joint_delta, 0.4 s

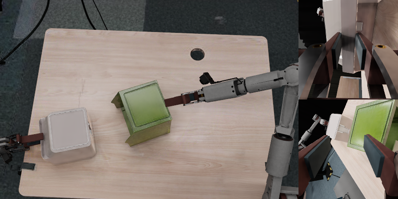R joints 135 -91 -86 -83 60 114 3, 480 -67 230, 1 83 -56, 46 -50 -73, 48. L joints -82 -57 94 -79 -133 83 -160, 411 329 67, 22 -97 10, 2 -10 -100, 20. Camera 64 -17 1205, 39 2 -92, 4 -100 0

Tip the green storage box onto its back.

R498498498500498497499502 L500509512501488494508518
